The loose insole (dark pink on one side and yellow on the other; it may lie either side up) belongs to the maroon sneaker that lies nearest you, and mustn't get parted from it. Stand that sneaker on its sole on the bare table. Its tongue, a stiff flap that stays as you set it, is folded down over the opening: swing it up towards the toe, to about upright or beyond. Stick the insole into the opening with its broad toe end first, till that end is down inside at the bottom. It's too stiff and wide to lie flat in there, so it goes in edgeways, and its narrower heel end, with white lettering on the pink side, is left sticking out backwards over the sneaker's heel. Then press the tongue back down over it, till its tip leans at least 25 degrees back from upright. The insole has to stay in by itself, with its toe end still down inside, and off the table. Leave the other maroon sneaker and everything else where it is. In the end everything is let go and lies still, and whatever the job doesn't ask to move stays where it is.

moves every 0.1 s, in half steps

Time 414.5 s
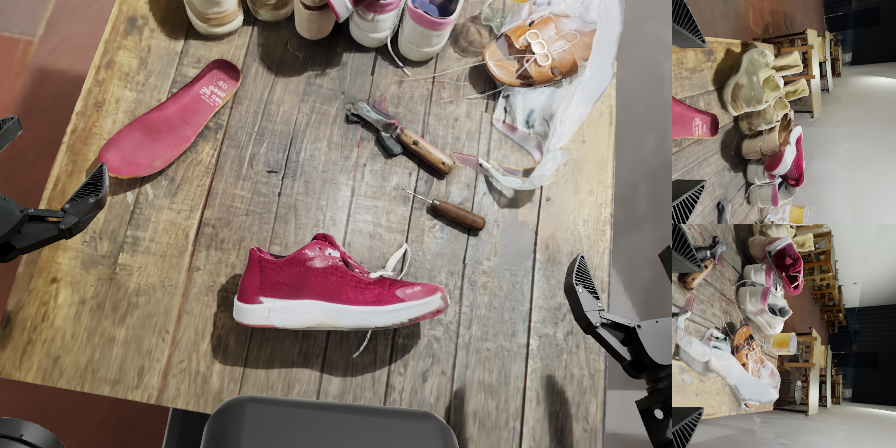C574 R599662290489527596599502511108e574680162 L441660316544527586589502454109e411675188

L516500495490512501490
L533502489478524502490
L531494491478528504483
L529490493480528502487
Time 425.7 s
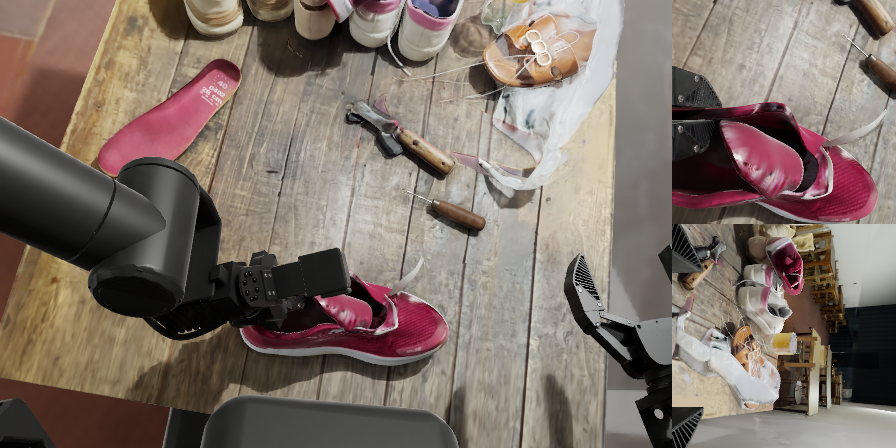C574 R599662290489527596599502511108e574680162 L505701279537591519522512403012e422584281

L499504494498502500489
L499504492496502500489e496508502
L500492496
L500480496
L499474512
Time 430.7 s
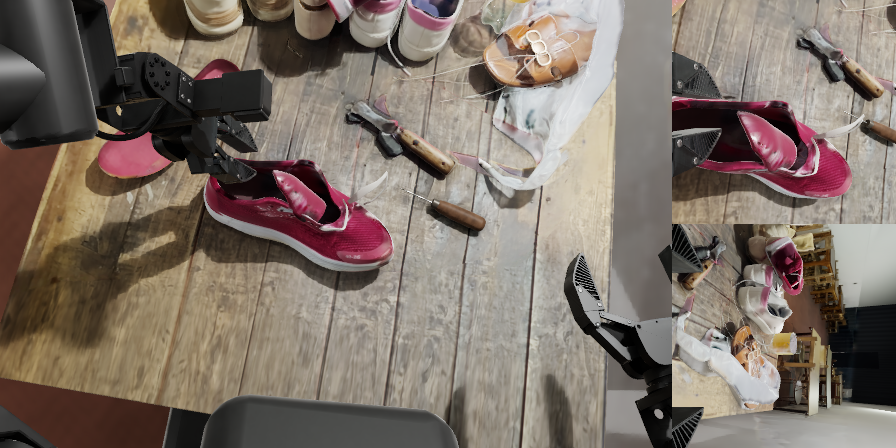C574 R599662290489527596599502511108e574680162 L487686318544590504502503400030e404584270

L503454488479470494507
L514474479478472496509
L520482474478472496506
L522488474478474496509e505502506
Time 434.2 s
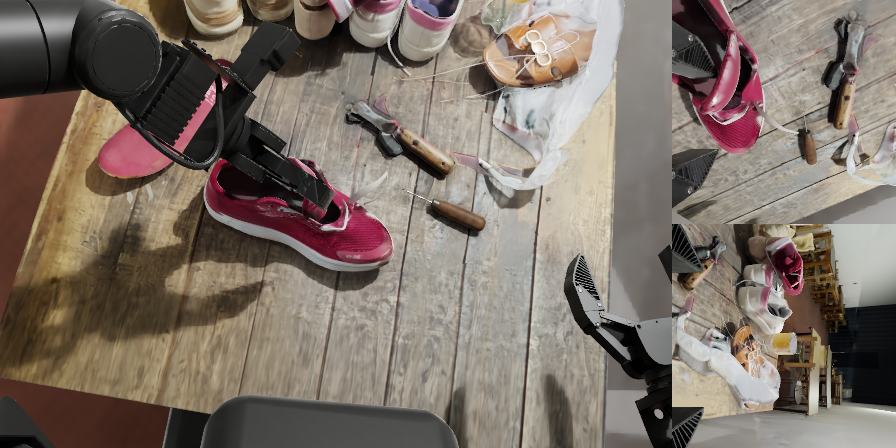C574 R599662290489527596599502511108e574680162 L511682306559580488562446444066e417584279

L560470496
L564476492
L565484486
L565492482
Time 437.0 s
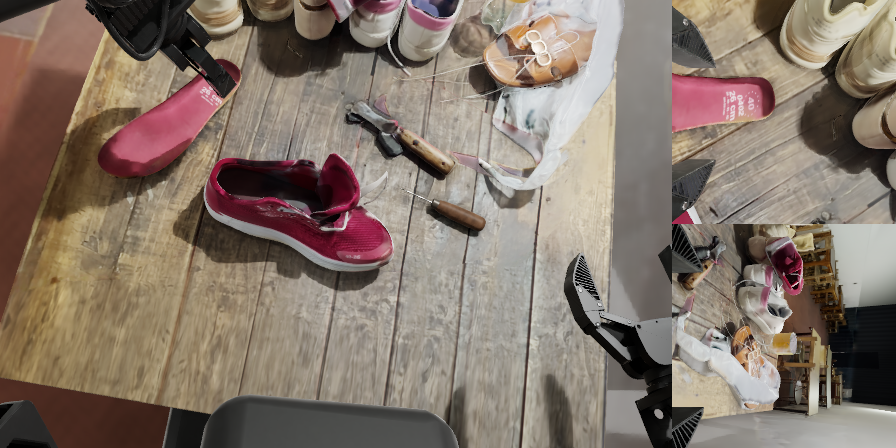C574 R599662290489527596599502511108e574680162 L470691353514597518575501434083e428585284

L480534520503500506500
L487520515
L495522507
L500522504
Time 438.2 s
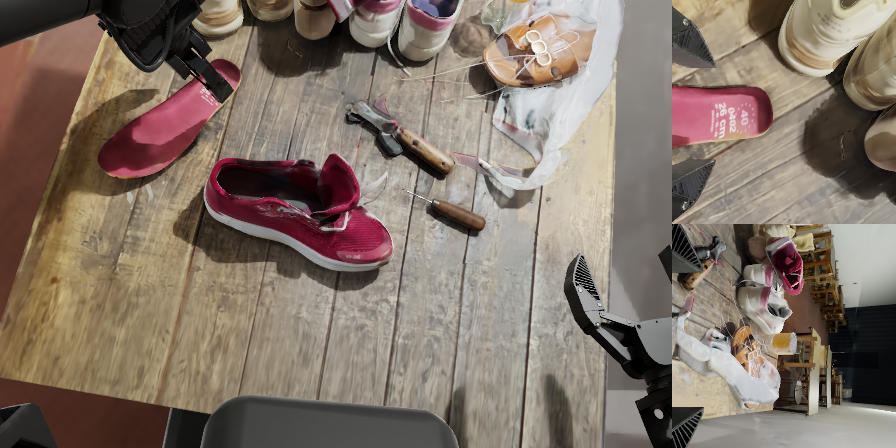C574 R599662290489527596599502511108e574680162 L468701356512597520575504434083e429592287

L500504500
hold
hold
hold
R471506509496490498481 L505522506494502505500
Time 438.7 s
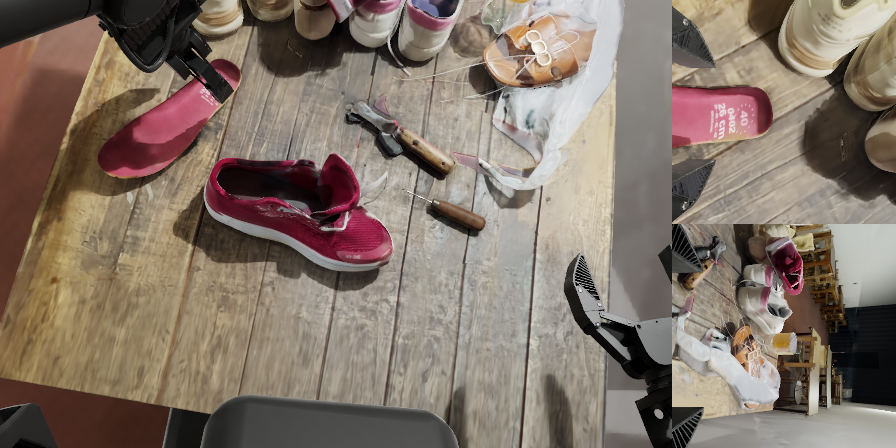C574 R599662290488528595599502512107e575679161 L468702357512597519575504434083e431593288

R441512516492480497481 L511546509489502509500
R449508515496484498484e545480492 L507542507493502509500
R449508515496484498473e552476493 L500536504
R441520514489478495479 L499534506498500502500
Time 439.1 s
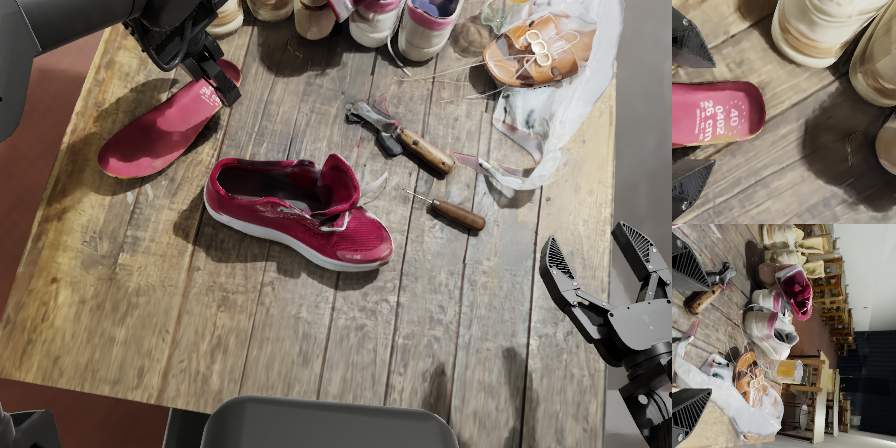C574 R588664293477532592597501524080e583676162 L470709358508599515574504433083e438598291

R453512510492482497485 L502528502
R451508515494484499476 L502524502
R437512518492480497480 L501524506
R451508513496484496485e546486520 L500520502
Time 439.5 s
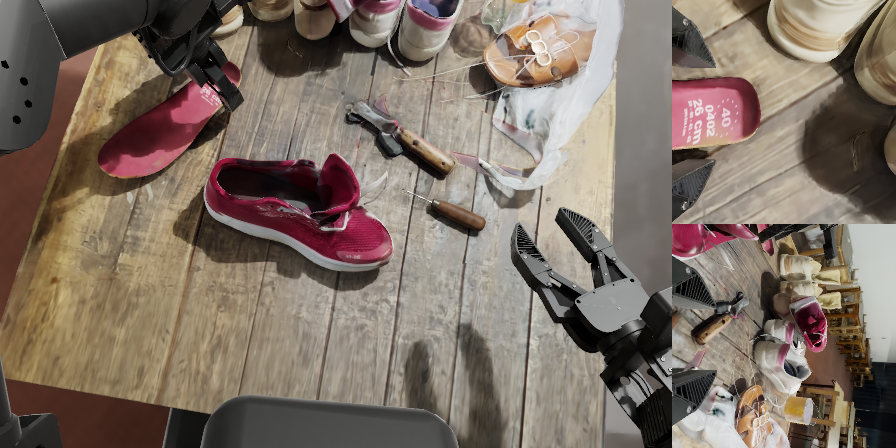C574 R577666296466537586593500536055e592675167 L470714359508599515574504433083e440602292

R453508512496484496480e546482520 L500514500e494520503
R439520512492478497483 L500512502e494520503
R455510510494484499488 L502510500
R455512508494486499483 L502504500500500500494
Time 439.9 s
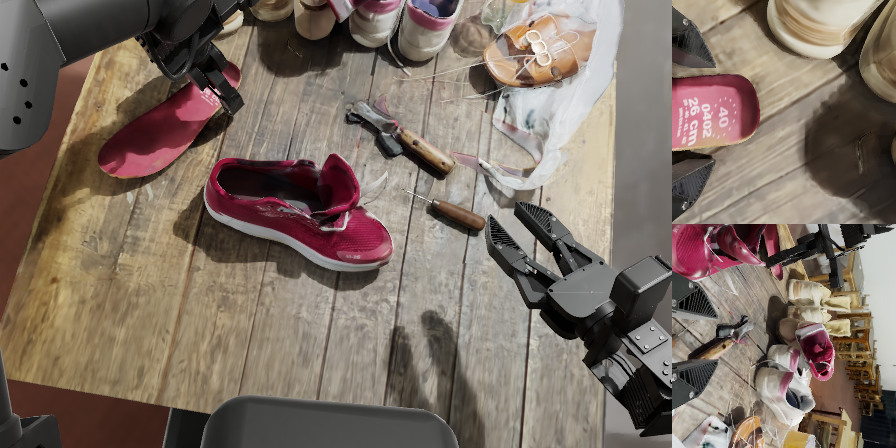C574 R568669297458541581589501546038e599673172 L470716359507599514574504433083e440605292

R443516511494480497486 L500498502500500500494
R431520511492476497481e547482552 L500498502500500500487
R431522509492476497488e545482556 L502498500500500500490
R434524506491476495487 L502500500500500500486
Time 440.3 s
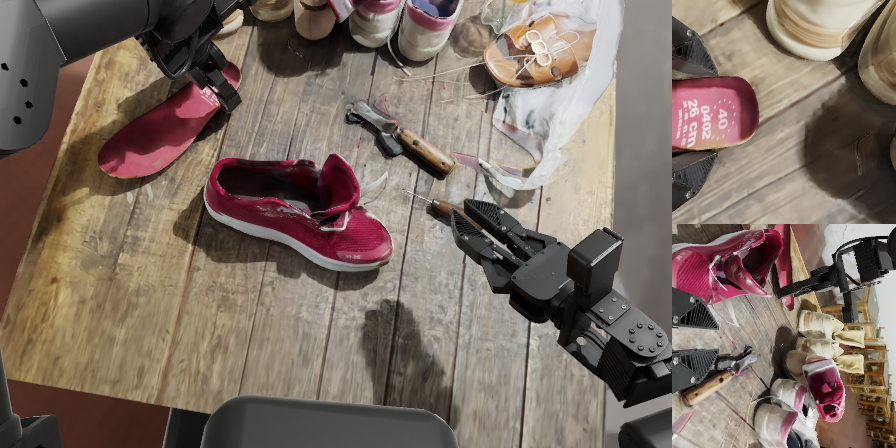C574 R556673299448546572581502558018e607671181 L470716359507599515574505433072e440605292

R434524504491478495491 L502500500500500500490
R436522504492478497492 L500500500500500500485
R436522504492478497495 L498502500500500500488
R436524504492478497491 L496504500500500500460e492512501
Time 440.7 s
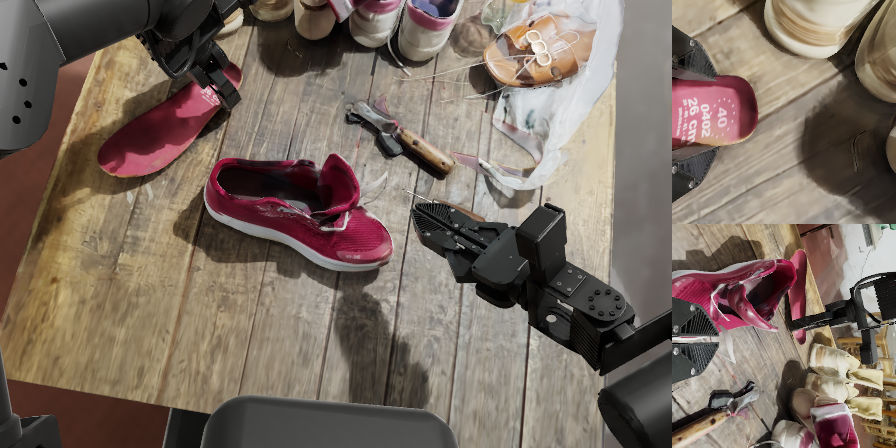C574 R542679300438553558570504571004e612669194 L471716359508599515574504433060e440604292

R434522502492478497494e518484565 L496504500500500500460e492512501
R462514502496486496500e516484539 L496488498498498500460
R490502503 L496470498498500502460
L498450498
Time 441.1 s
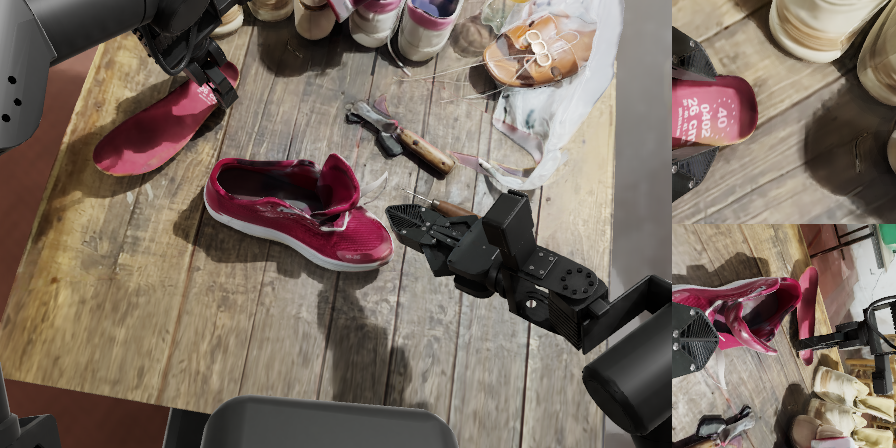C574 R535681300434555551564505576000e614667201 L470713359507599513574504433060e439604292

L502446498
L500456498
L500464498
L500468498
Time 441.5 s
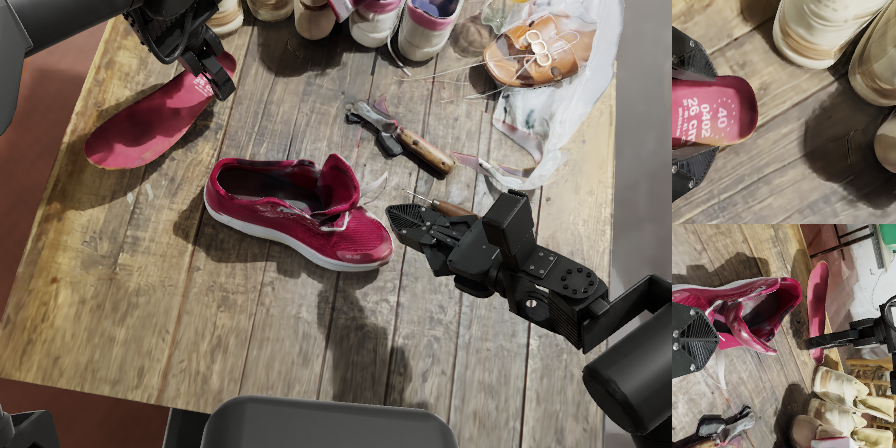C574 R535681300434555551564505577000e614667201 L470705358507599514574504433060e437599291

L500472498
L502476498e484492496
Re508492497 L500480498
Re508490497 L502484500
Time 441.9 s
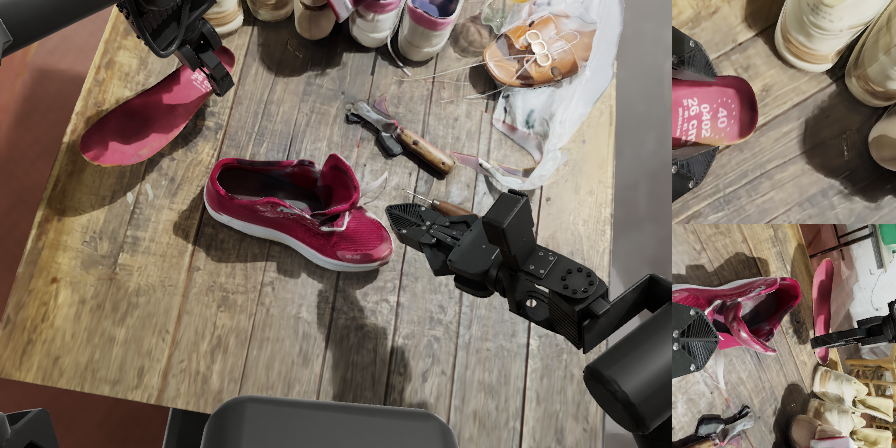C574 R535681300434555552564505577000e615666201 L470701357507599514574504433060e436597290

L500484500
L500482500
L502482500
L502488500
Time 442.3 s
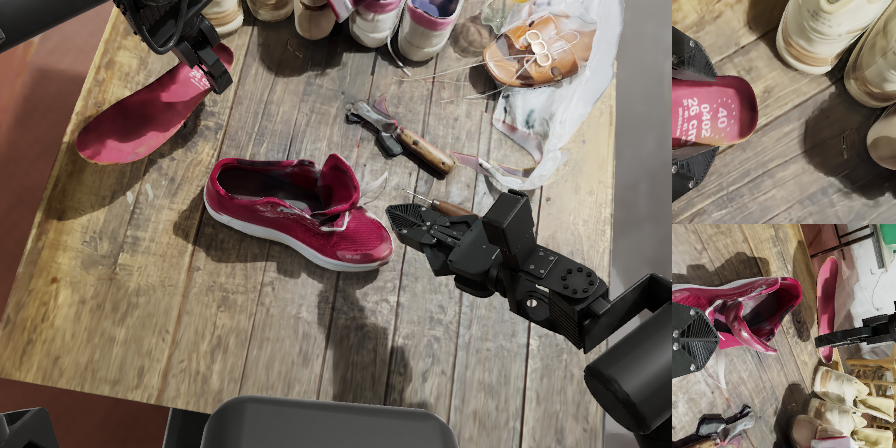C574 R535681300434555551564505577000e615666201 L469699357507599514574504433060e435596290

L502492500
L502496498
L502496500
L502494500
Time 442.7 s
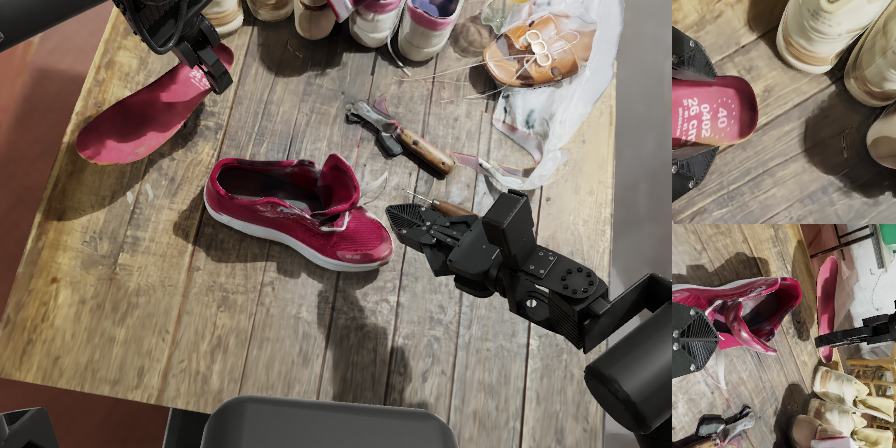C574 R535681300434555551564505577000e615666201 L469699357507599514574504433060e435596290

L502494502
L500496502
hold
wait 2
L491480493507490489490
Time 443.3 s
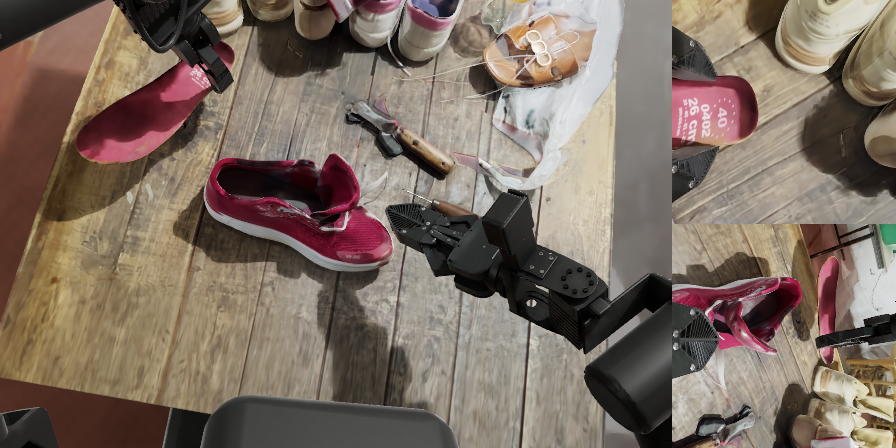C574 R535681300434555551564505577000e615666201 L469698357508599515575504434060e432595288

L483462486514482477490
L478450482517478472490
L486450479515480472490
L488450479515480472490
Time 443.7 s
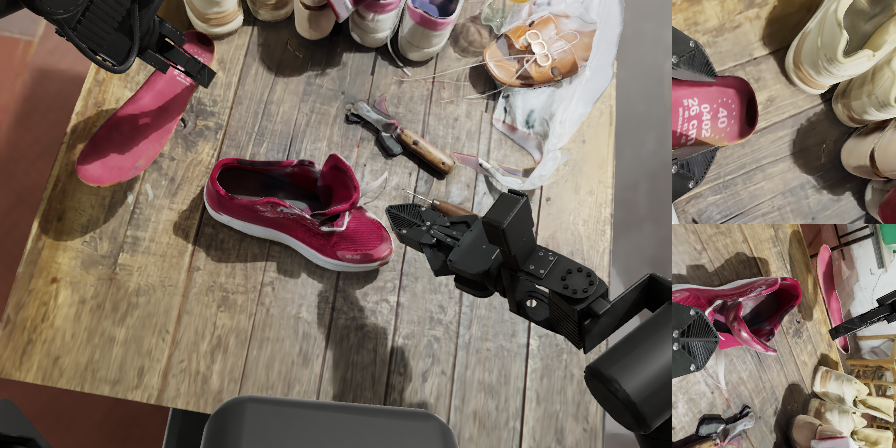C574 R535681300434555551564505577000e615666201 L465689354522593528584496446060e410594278

L486450481515480472490
L486452479515480472490
L484450481517480472490
L486452479515480472490
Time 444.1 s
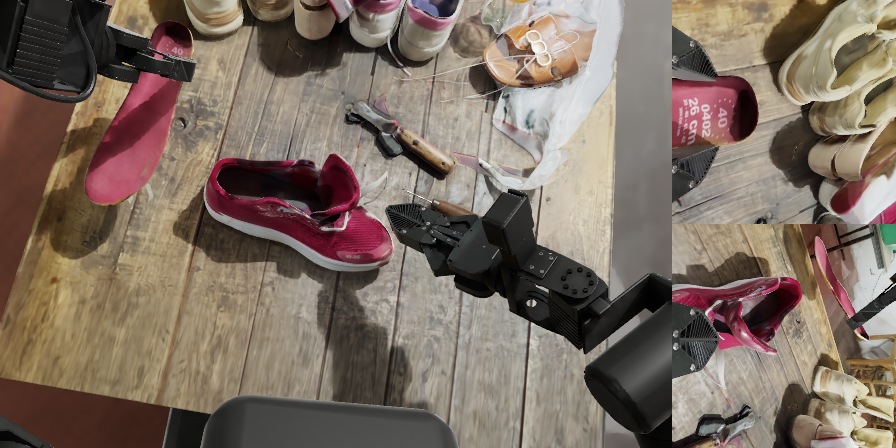C574 R535681300434555551564505577000e615666201 L461679350534584543590485459060e391599264

L486452479515480472490
L488452481518480474490
L490454481518478474490
L494458480515480472490
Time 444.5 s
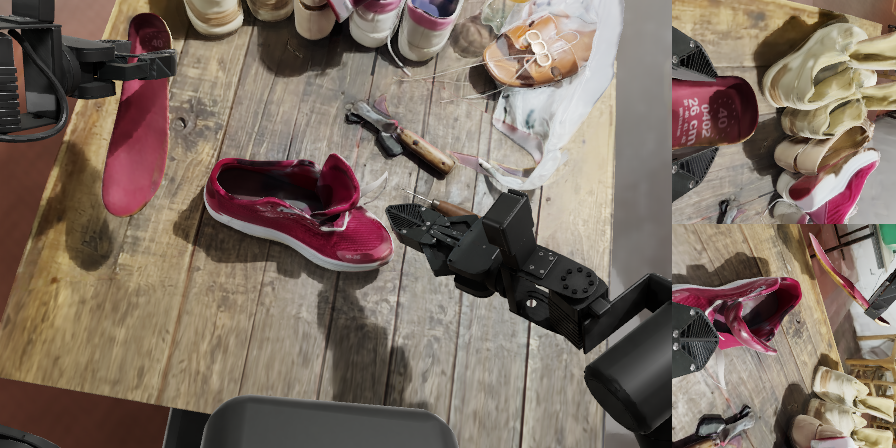C574 R535681300434555551564505577000e615666201 L458670347541570558591472470060e379610248

L494460480515480472490
L494462480516478474490
L498464480516480474490
L502468480515480472490
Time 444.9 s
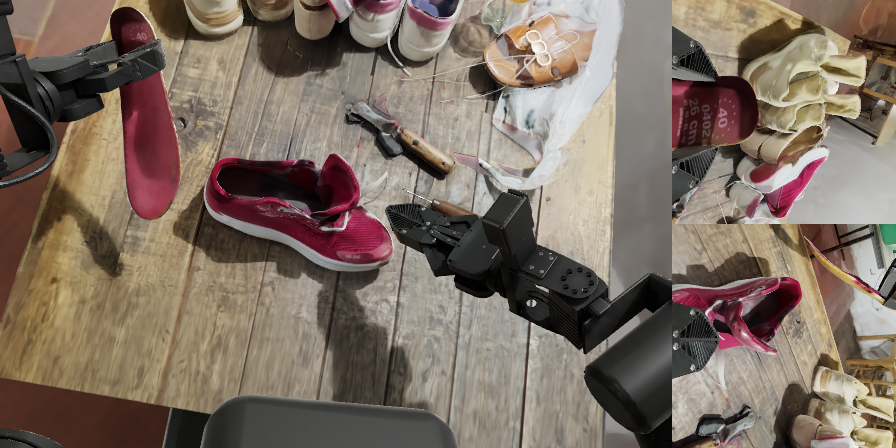C574 R535681300434555551564505577000e615666201 L456661344542554573588458480060e374622234

L502476478515478472490
L504482476514480475490
L506484475514480475490
L506482475513480473490
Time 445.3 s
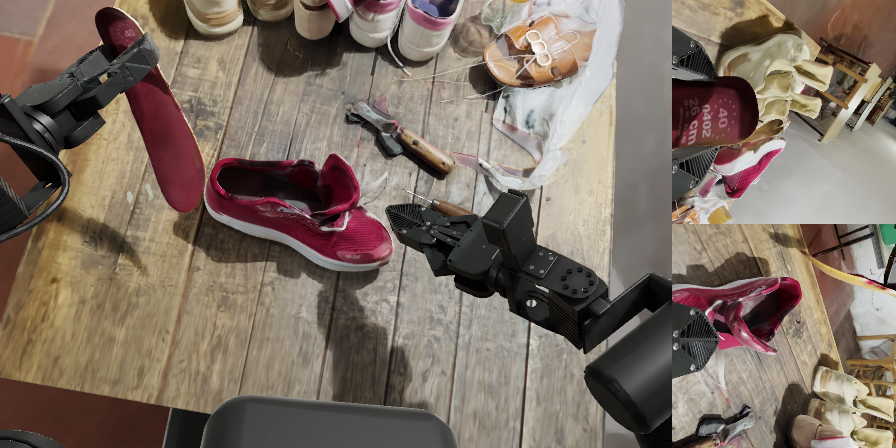C574 R535681300434555551564505577000e615666201 L456655341538536585581443487060e374631223

L509486473511480473490
L508484475513480473490
L510486475513482473490
L510488475511482473490
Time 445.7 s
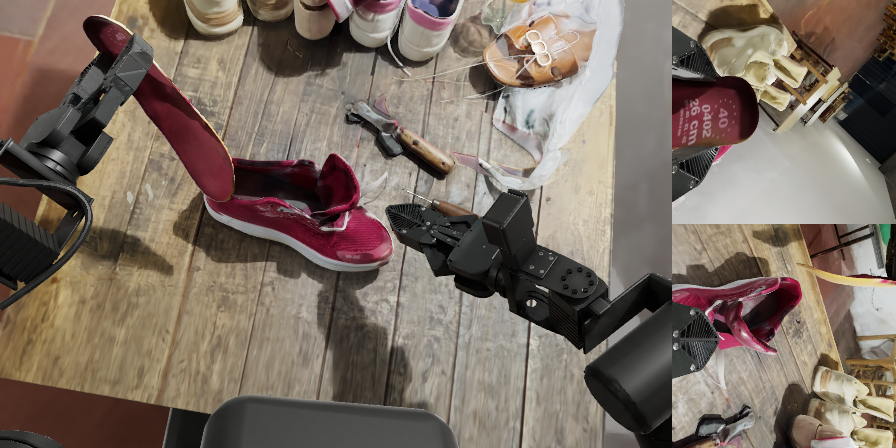C574 R535681300434555551564505577000e615666201 L456650337530518594571430492060e375636220

L512488475512482475490
L520500476512482475490
L526514477510482475490
L521510488508488481490e546622480
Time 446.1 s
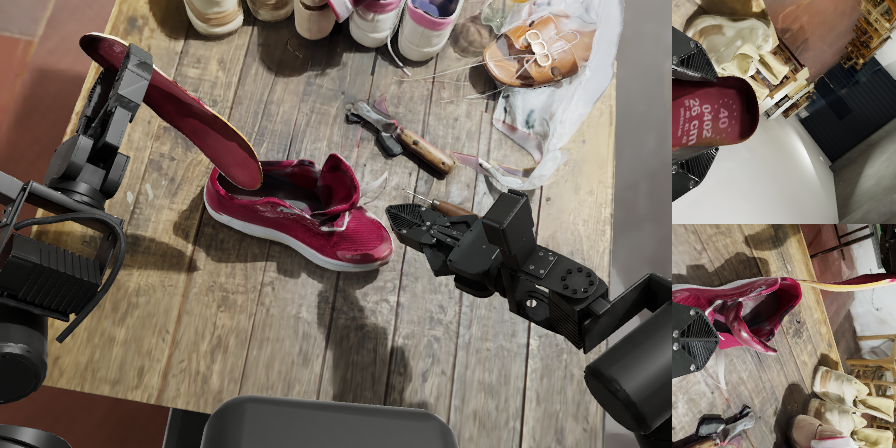C574 R535681300434555551564505577000e615666201 L458649333519506598560421493060e379645224

L526512494504494484490e546598480
L514508495505492489490
L512514495503494492490
L510514495501496492490
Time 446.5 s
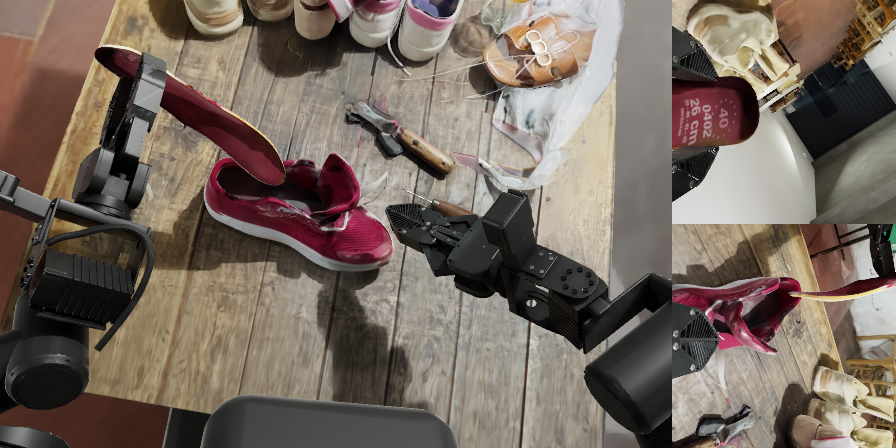C574 R535681300434555551564505577000e615666201 L460650332515501599555417493060e386660220

L510512495501496494490
L510512495503496494490
L510514497501496494490
L506510497502496496490
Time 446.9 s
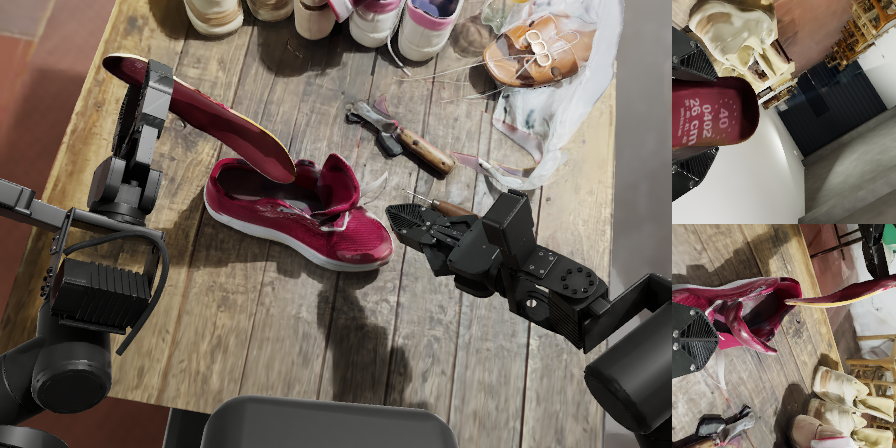C574 R535681300434555551564505577000e615666201 L462652331512499599551415492060e391666218

L504504498
L502504500
hold
hold
L506524497496498502490
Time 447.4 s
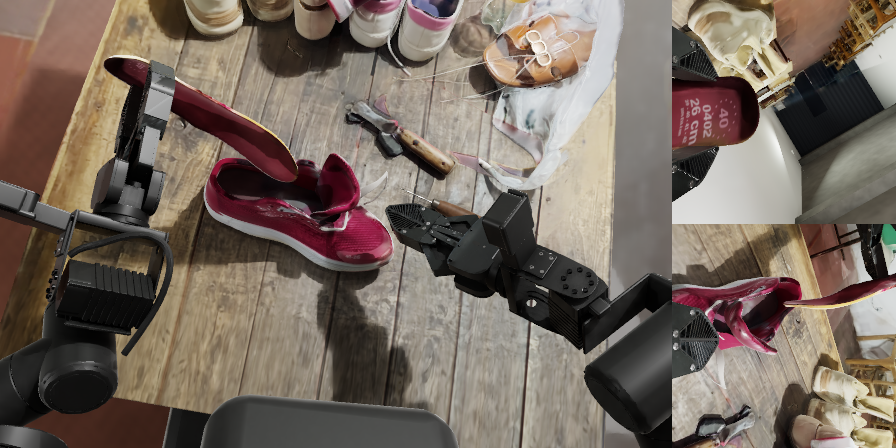C574 R535681300434555551564505577000e615666201 L462653331511498599551415493060e393668217

L510544495494498505490
L511556493492498505490
L511554493494498505490
L511554493
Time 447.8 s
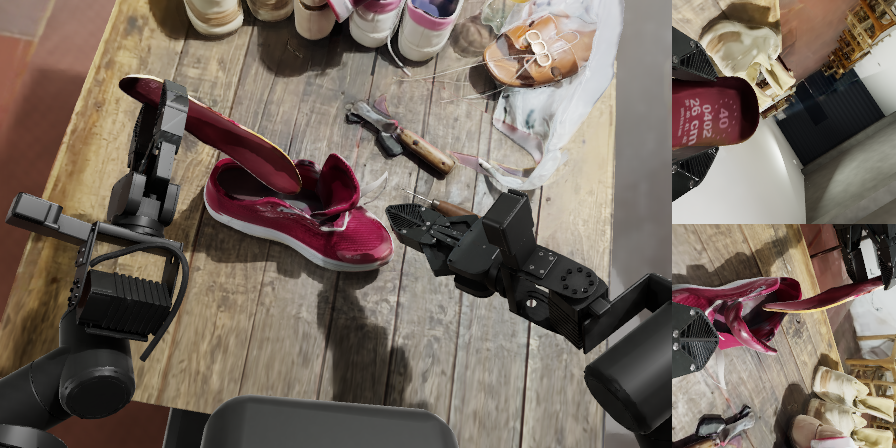C574 R535681300434555551564505577000e615666202 L464662330509501600554416496060e396672215

L511550491
R477510514 L507548489
R457520530500502500500 L507546489e521514472
R443518532 L505540491e520514474
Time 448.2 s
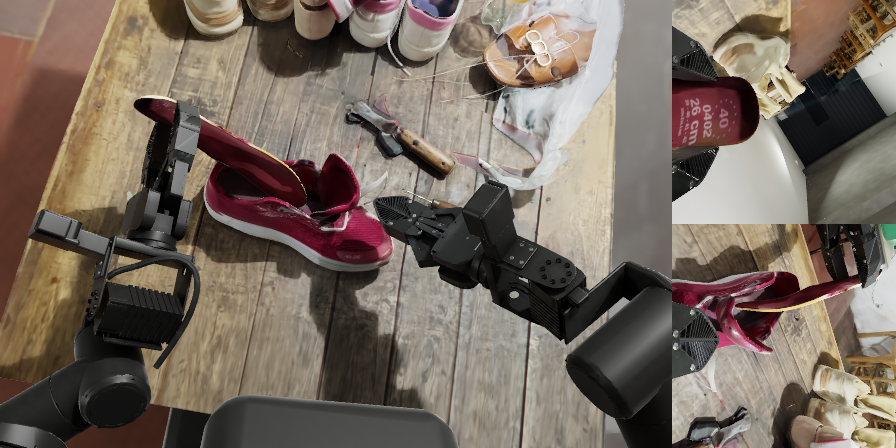C574 R530684304435555552565505576000e612669206 L466671328510502600554416496059e400674211

R443510532 L503534492
R449500529 L501524494
R450496523 L503526494
R452492519 L502522496
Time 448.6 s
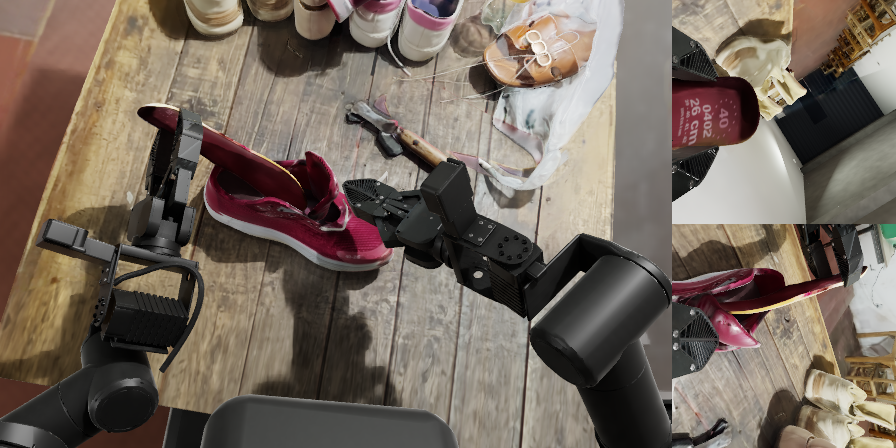C574 R521684310435555552565505576000e605673217 L467674328509500600554416495059e402676209

R451492517e476504544 L504520496494500503490
R455496514e483498538 L504520496494500503490
R459498512 L504520496494500503490
R465500507 L504520498494500503523
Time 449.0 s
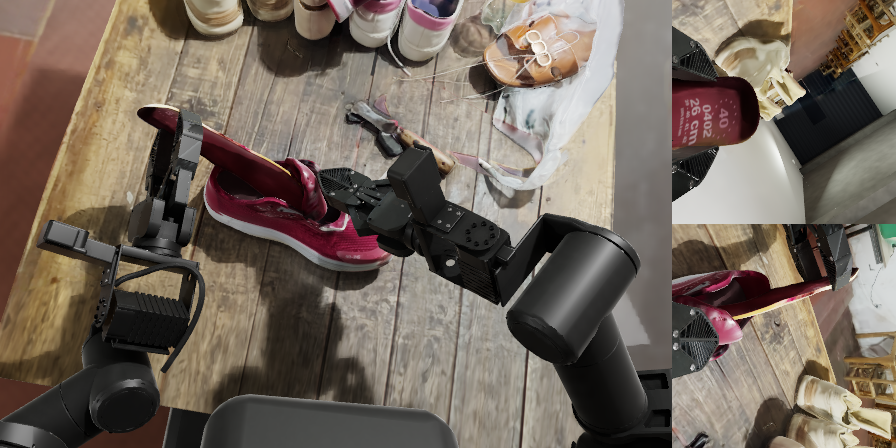C574 R513684313435555553565505576000e601674224 L466674328508500600554416496060e402676209

R470504503 L504520498494502501523
R495490492e513488505 L504518498494502501540
R516478478e532478497 L500504498500500502535
R540466476 L496498476500500500524
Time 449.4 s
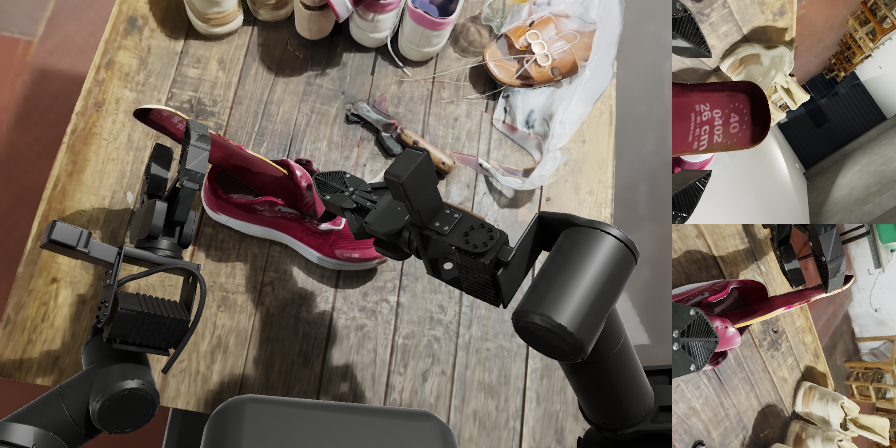C574 R512682311434555551564506576000e602673225 L467676327509502600555416497097e402676208

R552458481 L491496453500500498511
R562452476 L473474450
R568448471e565450470 L458458458
R572446473e579434460 L445440467
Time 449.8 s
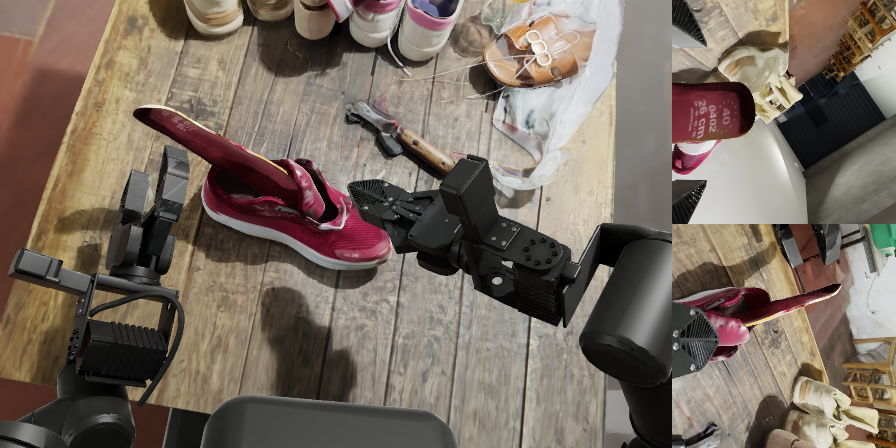C574 R524671304434555551564506577000e611666220 L460670318509502600554416497109e394667203

R576448475 L441438467
R545470486 L464460481e461444490
R518492498e515484487 L491488493e491482487
Re507492493
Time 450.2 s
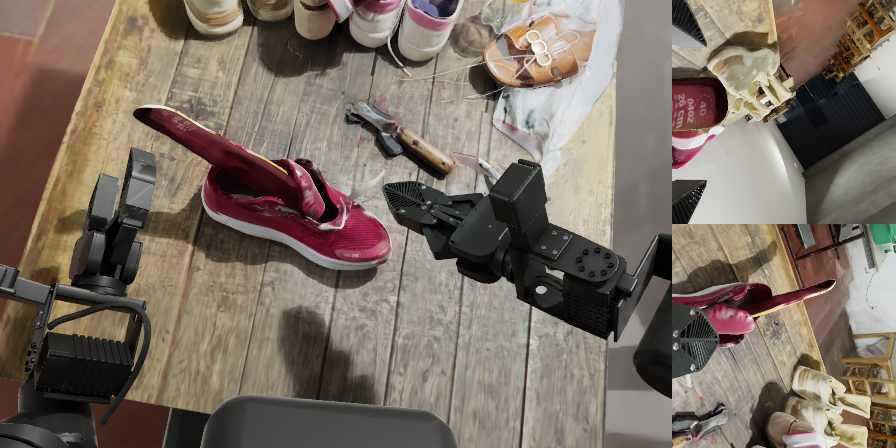C574 R532665302435555552565505576000e619659216 L455664314509503600554416497109e387658202

R500504496 L498496502
R498502498 L498496502
L498496502
hold
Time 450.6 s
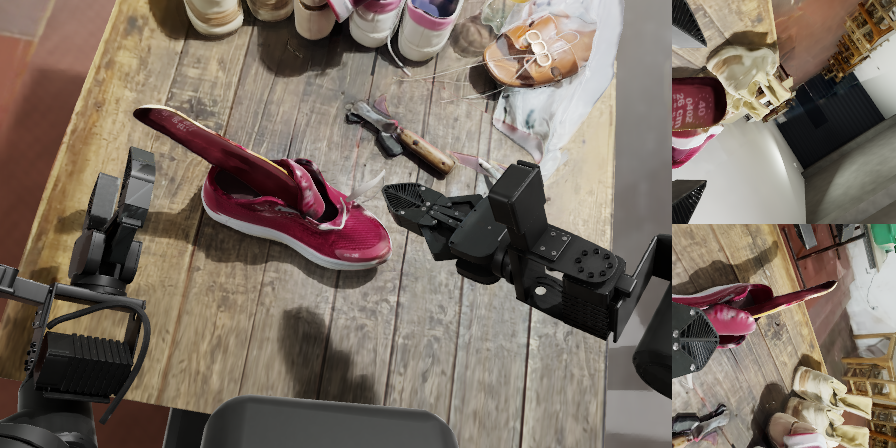C574 R532665302435555552565505576000e619658215 L455664315509503600554416497109e387658202

hold
hold
hold
hold
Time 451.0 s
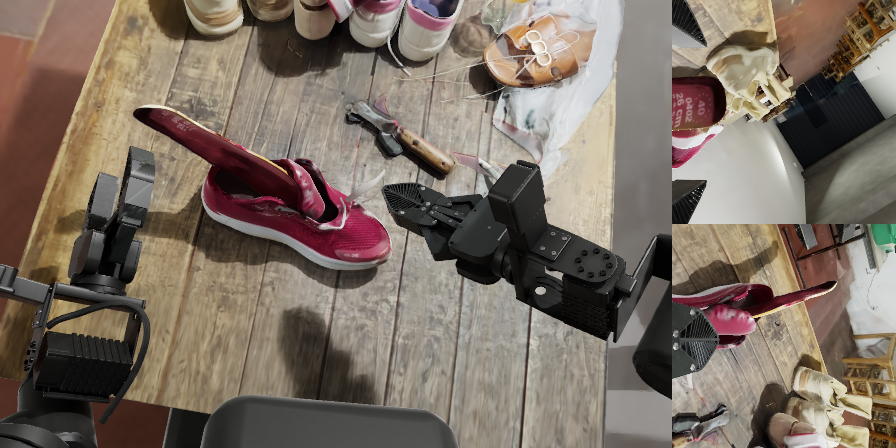C574 R531665302435555552565505576000e619658215 L455664315509502600554416497109e387658202

hold
hold
hold
hold
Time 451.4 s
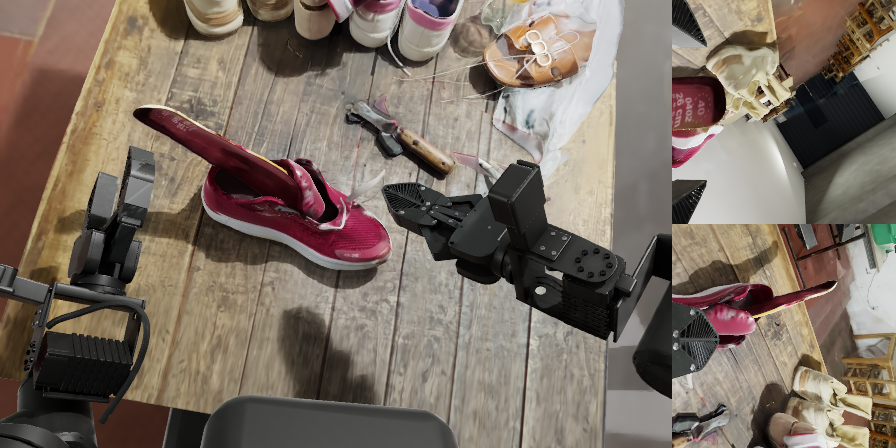C574 R531665302435555552565505576000e619658215 L454664315509502600554416497109e387658202

hold
hold
hold
hold
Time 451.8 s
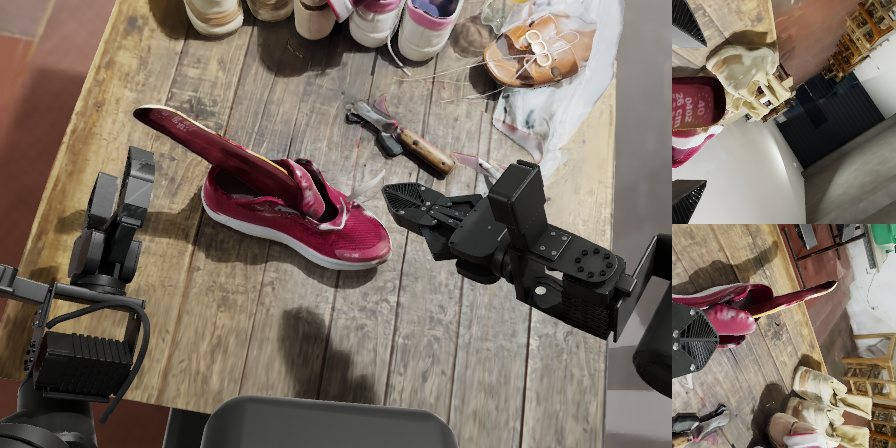C574 R531665302435555552565505576000e619658215 L454664315509502600554416497109e387658202

done
